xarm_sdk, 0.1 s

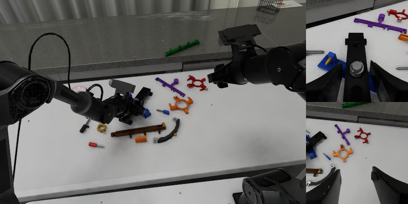R 247 -246 244, 69 10 -71, 16 -99 3, 45. L 403 3 33, 74 -46 -49, -52 -85 1, 45. Camera -172 -31 582, 72 -4 -70, -9 -99 -4
right.set_servo_cartesian([247.4, -246.5, 244.5, 177.9, -44.3, 10.9])
right.set_gripper_position(385)
left.set_servo_cartesian([403.0, 3.1, 33.1, 179.1, -60.6, -30.5])
left.set_gripper_position(381)

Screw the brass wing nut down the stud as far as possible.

right.set_servo_cartesian([247.4, -246.6, 244.4, 178.0, -44.3, 10.9])
right.set_gripper_position(381)
left.set_servo_cartesian([385.2, 15.3, 43.9, 179.0, -60.2, -30.4])
left.set_gripper_position(389)
